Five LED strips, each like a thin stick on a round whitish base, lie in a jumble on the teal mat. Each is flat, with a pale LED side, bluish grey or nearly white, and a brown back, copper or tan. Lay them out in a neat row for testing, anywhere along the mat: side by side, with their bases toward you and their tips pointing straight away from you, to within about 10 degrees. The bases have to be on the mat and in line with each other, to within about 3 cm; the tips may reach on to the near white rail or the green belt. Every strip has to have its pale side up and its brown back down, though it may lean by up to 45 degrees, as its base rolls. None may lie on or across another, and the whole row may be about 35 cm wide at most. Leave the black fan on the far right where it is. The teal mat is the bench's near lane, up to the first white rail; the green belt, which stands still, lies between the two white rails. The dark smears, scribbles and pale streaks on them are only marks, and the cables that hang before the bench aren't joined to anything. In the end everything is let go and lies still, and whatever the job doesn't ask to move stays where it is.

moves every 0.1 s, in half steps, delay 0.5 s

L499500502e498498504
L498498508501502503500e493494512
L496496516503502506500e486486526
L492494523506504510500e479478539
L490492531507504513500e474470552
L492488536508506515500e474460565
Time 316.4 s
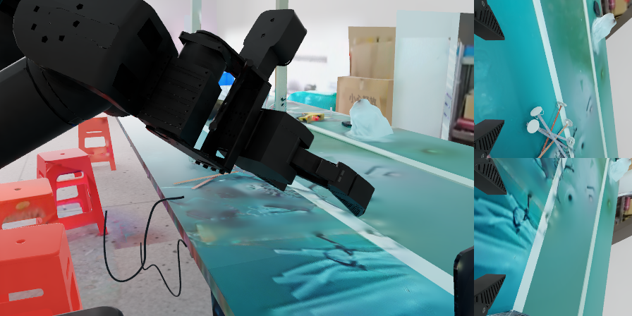C515 R528547379558560554568501426108e408526353 L425547580582557500499500400108e334528510

L495486538508508518500e474452577
L501484541509508521500e477442585
L507482542510510524500e484434593
L517480541512512525500e493426598
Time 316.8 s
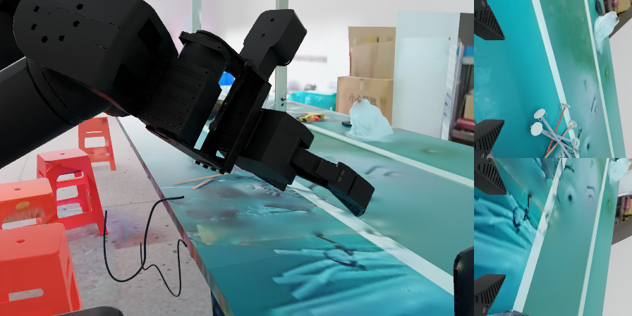C515 R528547379558560554568501426108e408526353 L424546584578562499497503400108e331524517

L526478537514514525500e505418600
L536480531514516525500e517414600
L547482523511518526500e533410599
L555488511511518526500e550410597
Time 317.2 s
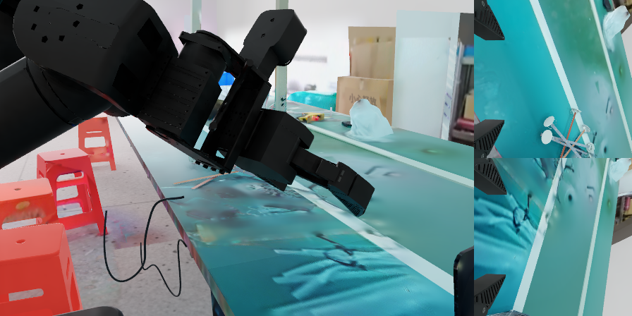C515 R528547379558560554568501426108e408526353 L425543591570571499491508401108e327515531

L565494501513520527500e564412591
L573500487511522526500e580416584
L580506473509522525500e594424573
L581516459509522525500e605432563
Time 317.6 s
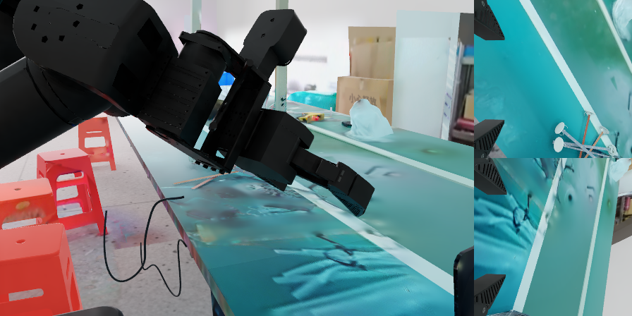C515 R528547379558560554568501426108e408526353 L433538598555583499476514404108e331497553

L581524446509524525500e613442552
L579532433508524523500e620454539
L573538423507524522500e622466527
L564544414505524521500e621476515
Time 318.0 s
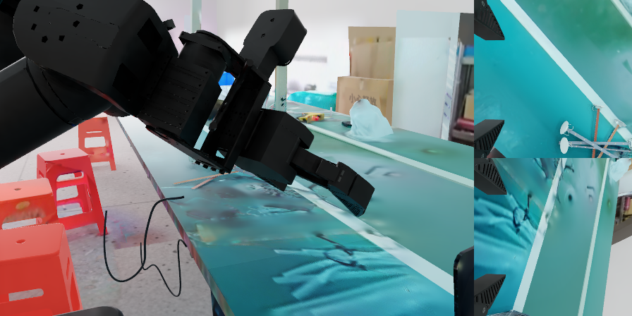C515 R528547379558560554568501426108e408526353 L448538596539592499460516410108e346480570

L557546410503522520500e618484504
L547548407503522520500e613494497
L539546405502520517500e603502490
L531544408501518514500e591506483
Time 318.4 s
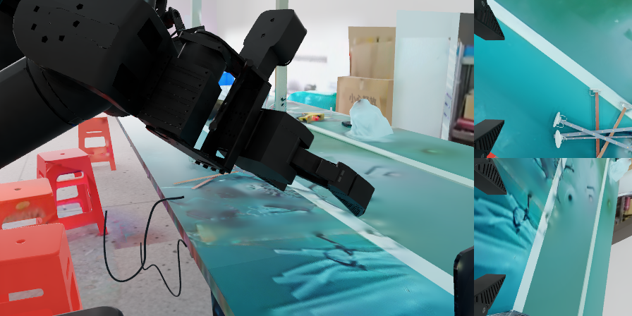C515 R528547379558560554568501426108e408526353 L462542585525597499445514418108e366471579

L524538417501516512500e578508481
L516532429500514509500e565508480
L511526442500512509500e550508484
L507520458501508507500e539508487
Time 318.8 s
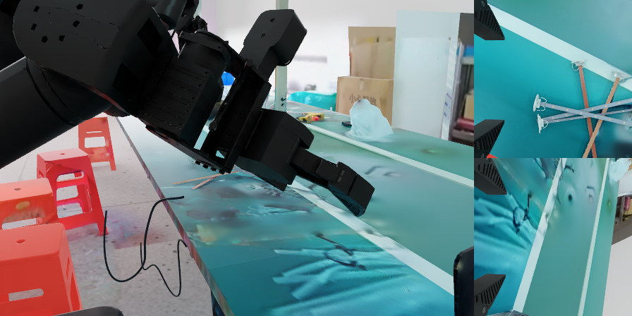C515 R528547379558560554568501426108e408526353 L474552564510599499430506429108e391468579

L504512475e523506492
L501504489e506502497
L501500498
hold
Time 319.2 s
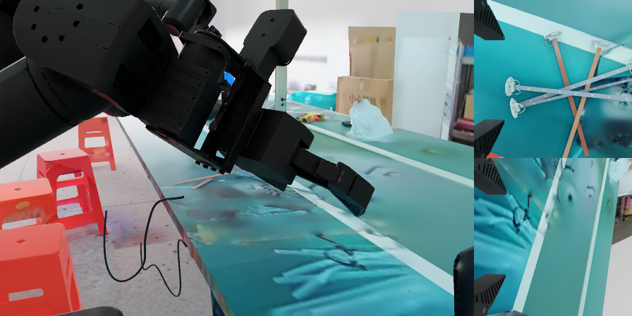C515 R528547379558560554568501426108e408526353 L478559549503600498422501437108e405469576

hold
hold
L515506481495504497500e506508497
L549522433484508487500e521526491
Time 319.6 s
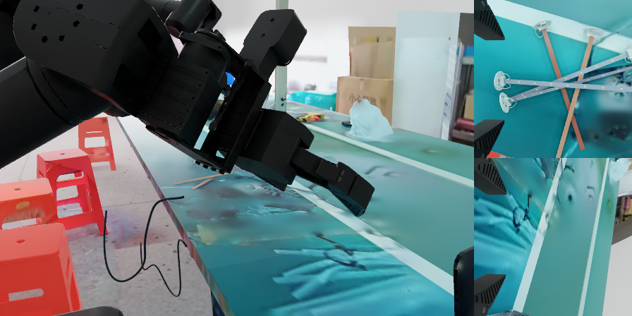C515 R528547379558560554568501426108e408526353 L478560546501600499422500438108e409471575

L585534375469512477500e535550480
L600532340460510474500e542566473
L590522349459502476500e536566472
L561510394471498482500e520548479
L524504459488498493500e507522490
L506500489
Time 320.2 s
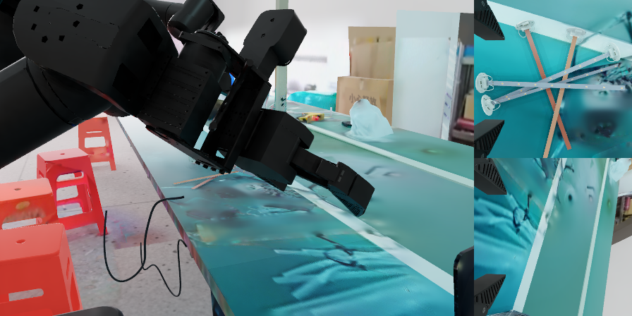C515 R528547379558560554568501426108e408526353 L488564533510599487418501442108e412475573

hold
hold
hold
L506506494498500499460
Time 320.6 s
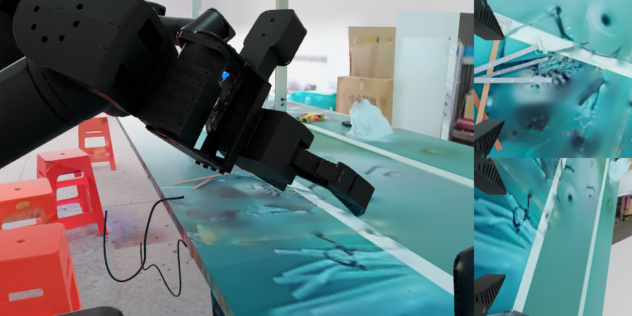C515 R528547379558560554568501426108e408526353 L501567511522592468418500443108e417484569

L508514489498500499460
L508518486498500499460
L507516488498500499460
L507514490498500499460
L506514492501500498463
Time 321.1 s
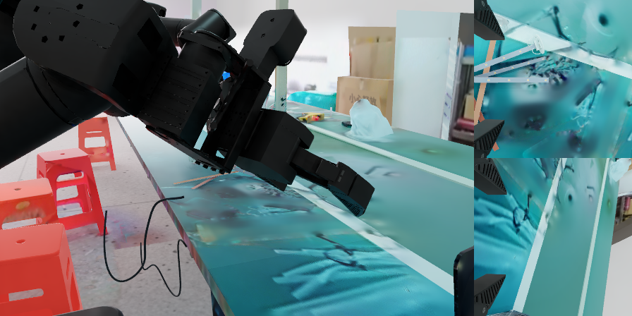C515 R528547379558560554568501426108e408526353 L501567511522592468418500443106e418484569

L506512492501500498476
L504510493498500499489
L502508496
L503508499
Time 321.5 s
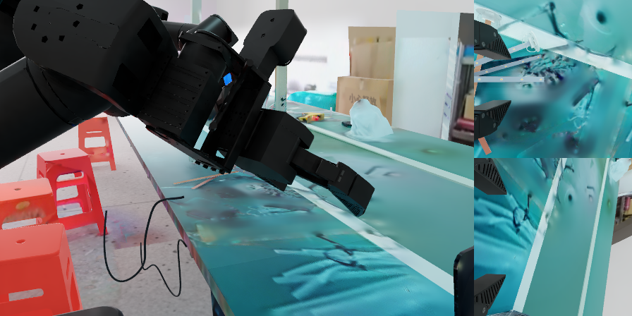C515 R528547379558560554568501426108e408526353 L503570508523591466418499443049e419487567

L504508497
L502510496
L502510496
L502510496
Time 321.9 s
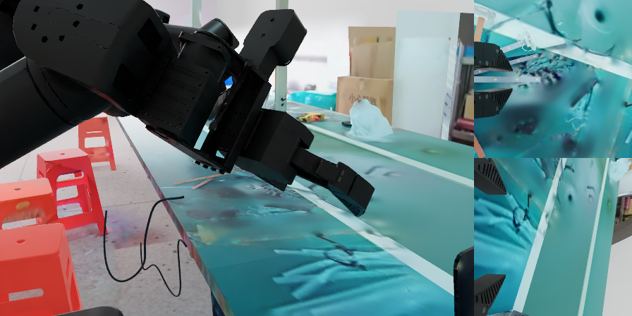C515 R528547379558560554568501426108e408526353 L504572507523591466418500443026e420488566

L501510498
L501510498
L501510498
L501510498
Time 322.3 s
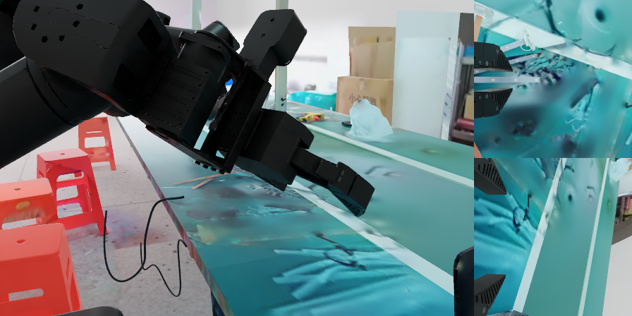C515 R528547379558560554568501426108e408526353 L504573506524591466418500443026e420489566

L501512498
L499512497
L499512497
L500508500
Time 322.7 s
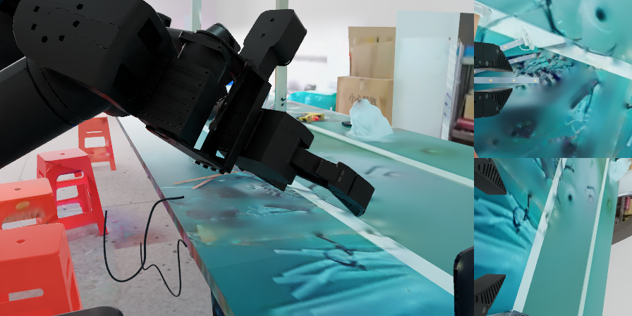C515 R528547379558560554568501426108e408526353 L505574506524591466418500443025e421489565

L500504500
hold
hold
hold
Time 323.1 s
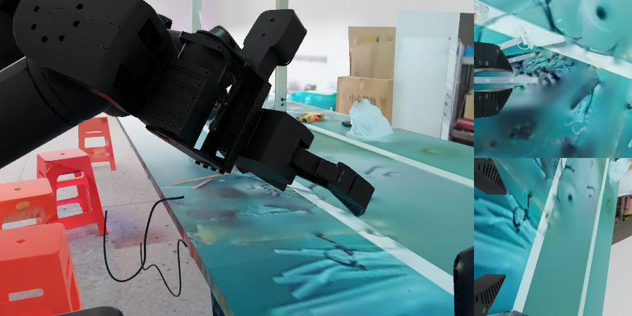C515 R528547379558560554568501426108e408526353 L505576505524591466418500443025e421490564

L500502500502500501475
L500502500502500501475
L500500500500500500483
L499500502500500500492
L499500502500500500492
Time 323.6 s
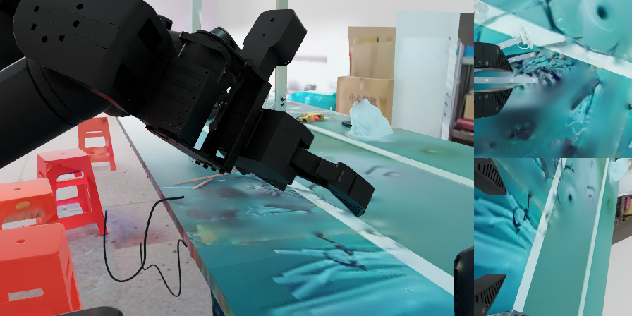C515 R528547379558560554568501426108e408526353 L505577505524591466418500443025e422490564

L500500500500500500492
L500482500
L500464500
L503434499
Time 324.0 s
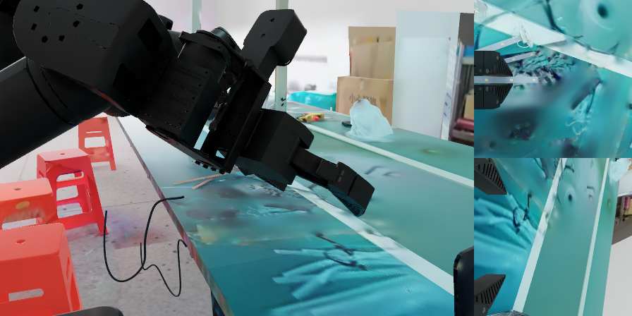C515 R528547379558560554568501426108e408526353 L505577505523591466418500443010e422490564

L505416498
L507408499
L505410498
L503444499
L505476498
hold
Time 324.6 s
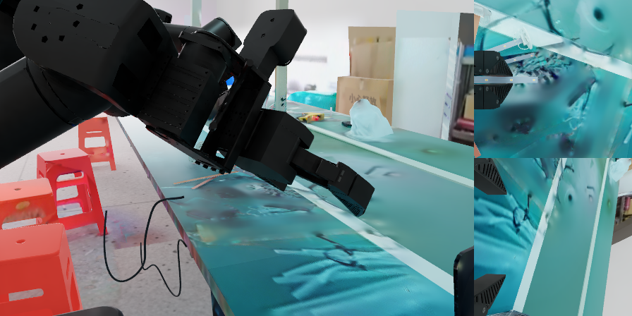C515 R528547379558560554568501426108e408526353 L505567505523591466418499443010e422486566

hold
hold
L502504508499496502492e497500501
L512512536496482503492e490502506
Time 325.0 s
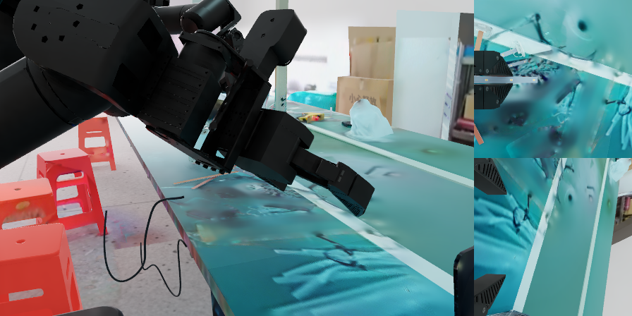C515 R528547379558560554568501426108e408526353 L505556505524591466418500443010e422481567

L525524579495464504492e480502512
L531534624494448506492e471504516
L528542658494434506492e465504520
L518548691496424507492e458504523
L501550714497418510492e456504522
L479548725497416510492e456504519
